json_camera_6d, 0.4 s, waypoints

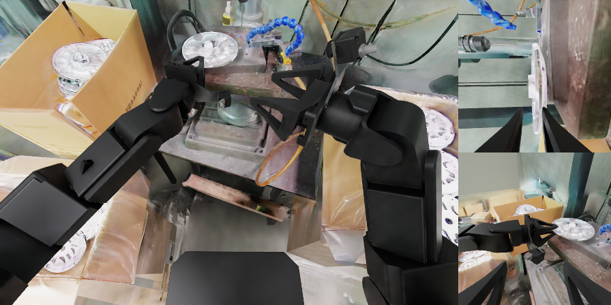R 62 -98 321, -80 -44 40, 59 -70 41, 63. L -68 -204 472, 31 -80 51, -1 53 85, 22. Base. Camera 668, 0 -51 -86
{"right": {"position": [0.062, -0.098, 0.321], "rotation": [-0.100, -0.569, -0.816, 0.586, -0.697, 0.414], "gripper": 0.063}, "left": {"position": [-0.068, -0.204, 0.472], "rotation": [0.950, 0.272, -0.156, -0.013, 0.532, 0.847], "gripper": 0.022}, "base": [0.000, 0.000, 0.000]}

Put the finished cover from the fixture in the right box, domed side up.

{"right": {"position": [0.062, -0.098, 0.321], "rotation": [-0.100, -0.570, -0.816, 0.586, -0.696, 0.414], "gripper": 0.064}, "left": {"position": [-0.067, -0.208, 0.478], "rotation": [0.950, 0.272, -0.155, -0.016, 0.535, 0.844], "gripper": 0.000}, "base": [0.000, 0.000, 0.000]}
